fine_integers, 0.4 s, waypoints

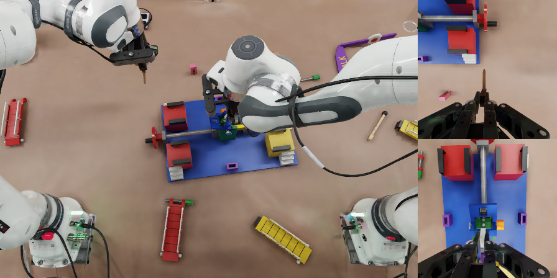R 315 -46 169, 1 5 -100, 99 15 1, 10. L 481 249 207, 0 0 -100, -14 99 0, 9. Camera -94 15 1027, 35 1 -94, 1 -100 -1
31533,-4639,16882,-20338,-23575,-641,1045,48102,24907,20730,-2270,31294,-7,930

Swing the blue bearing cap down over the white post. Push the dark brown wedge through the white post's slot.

31293,-3664,16538,-20998,-24154,814,13,48089,24902,20736,-2265,31292,-14,45
